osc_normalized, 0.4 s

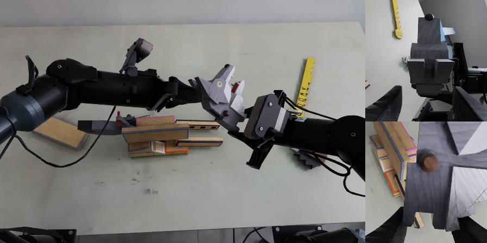R 247 -139 203, 44 61 -66, 89 -42 21, 42. L 275 -26 272, 12 -91 -39, -40 -41 82, 53. Camera 4 0 717, 44 -3 -90, -2 -100 2

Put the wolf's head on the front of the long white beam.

[0.000, 0.000, 0.000, 0.000, 0.000, 0.000, 1.00, 0.011, -0.125, -0.048, 0.000, 0.000, 0.000, -0.08]
